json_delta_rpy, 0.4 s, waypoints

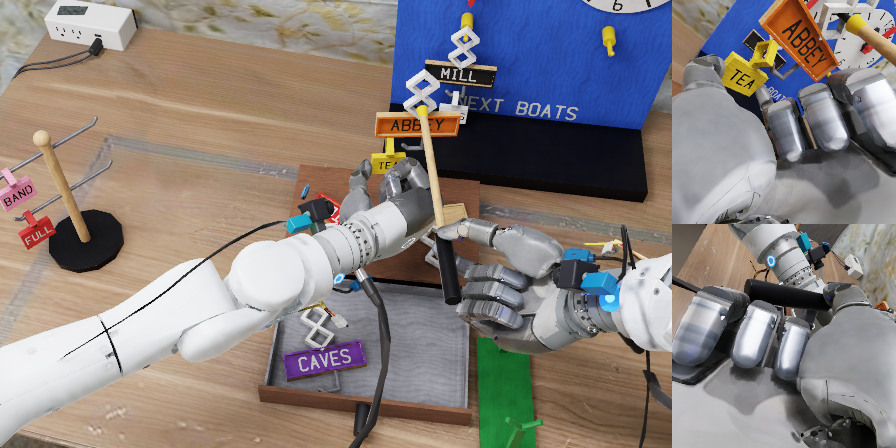R 505 -30 253, 29 96 4, 8 -7 99, 13, tips -39 -148 231, -39 -171 232, -15 -140 134, 6 -140 130, 26 -146 123. L 683 50 148, 96 27 -2, 27 -96 -1, 39, tips -44 147 226, -44 199 227, -16 156 126, 5 157 121, 24 162 112. Camera 36 -18 883, 59 12 -80, 20 -98 0

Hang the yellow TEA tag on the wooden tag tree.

{"right": {"position": {"x": 0.0, "y": 0.1, "z": 0.0}, "rotation": {"roll": -0.1, "pitch": -0.1, "yaw": 0.0}, "grip": 0.00, "thumb": {"thumb_x": -0.1, "thumb_y": 0.1, "thumb_z": 0.1}, "index": {"index_x": 0.0, "index_y": 0.1, "index_z": 0.0}, "ring": {"ring_x": 0.0, "ring_y": 0.1, "ring_z": 0.1}}, "left": {"position": {"x": -32.1, "y": 34.9, "z": -1.9}, "rotation": {"roll": 0.0, "pitch": 0.5, "yaw": 4.6}, "grip": 0.28}}
